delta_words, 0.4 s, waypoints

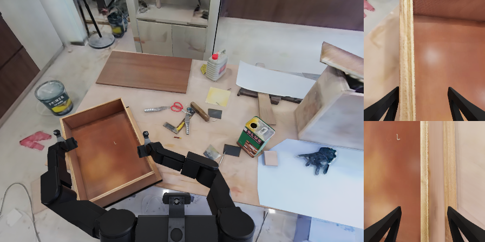R -222 1141 564, -49 82 29, 84 36 41, 63. L -674 1152 613, -8 80 59, 90 -20 39, 65. Camera 1278, 0 82 57, 100 -1 0

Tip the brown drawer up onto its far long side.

R right 1 down 1 near 1 tipaway 0 open 1 L left 16 up 10 near 6 tipaway 1 ccw 2 tipleft 1
